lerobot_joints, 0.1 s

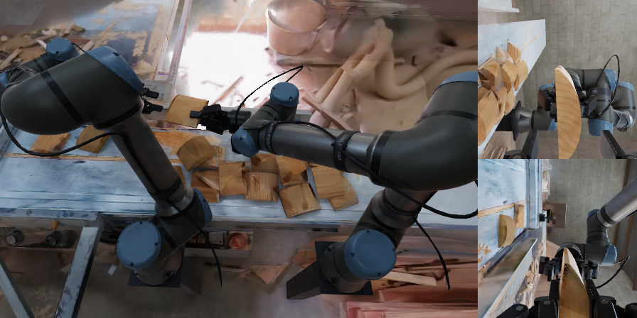R joints -38 -99 -113 -151 -119 83, 385 193 352, 13 99 -4, -8 5 100, 28. L joints -48 -119 -87 -152 56 88, 444 320 349, -22 -97 -2, 0 -2 100, 60. Camera -158 44 1037, 50 1 -86, 4 -100 1
{"right_j1.pos": -37.9, "right_j2.pos": -99.3, "right_j3.pos": -113.4, "right_j4.pos": -150.7, "right_j5.pos": -118.9, "right_j6.pos": 83.2, "right_grip.pos": 32, "left_j1.pos": -48.0, "left_j2.pos": -119.3, "left_j3.pos": -86.6, "left_j4.pos": -151.7, "left_j5.pos": 56.4, "left_j6.pos": 88.1, "left_grip.pos": 68}

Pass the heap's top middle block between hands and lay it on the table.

{"right_j1.pos": -37.9, "right_j2.pos": -99.3, "right_j3.pos": -113.4, "right_j4.pos": -150.7, "right_j5.pos": -118.9, "right_j6.pos": 83.2, "right_grip.pos": 0, "left_j1.pos": -48.8, "left_j2.pos": -119.5, "left_j3.pos": -86.2, "left_j4.pos": -153.2, "left_j5.pos": 56.8, "left_j6.pos": 89.2, "left_grip.pos": 68}
